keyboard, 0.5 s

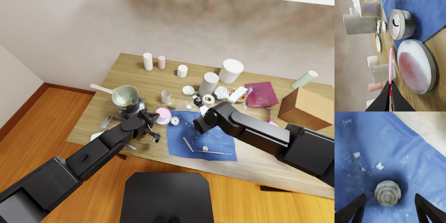R 179 542 246, -9 98 16, 86 -1 51, 66. L -34 523 286, 66 37 65, -27 93 -26, 2. Base. Camera 579, 2 86 51, 100 -2 0

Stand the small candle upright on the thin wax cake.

R> a1 f17 s4 k1 x1 L> a2 f10 s1 x2
